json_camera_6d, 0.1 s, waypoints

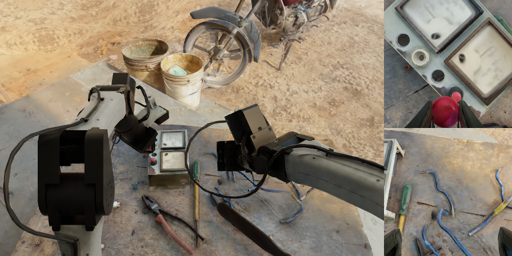R 119 63 759, -5 4 100, 100 -4 5, 86. L -121 52 858, 27 46 84, 77 42 -48, 23. Camera 737, 0 -73 -68
{"right": {"position": [0.119, 0.063, 0.759], "rotation": [-0.043, -0.998, 0.037, 0.998, -0.041, 0.050], "gripper": 0.086}, "left": {"position": [-0.121, 0.052, 0.858], "rotation": [0.579, -0.778, 0.243, 0.770, 0.424, -0.478], "gripper": 0.023}}

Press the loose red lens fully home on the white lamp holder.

{"right": {"position": [0.123, 0.061, 0.751], "rotation": [-0.043, -0.999, 0.032, 0.997, -0.041, 0.065], "gripper": 0.085}, "left": {"position": [-0.117, 0.021, 0.880], "rotation": [0.669, -0.728, 0.151, 0.674, 0.508, -0.536], "gripper": 0.000}}
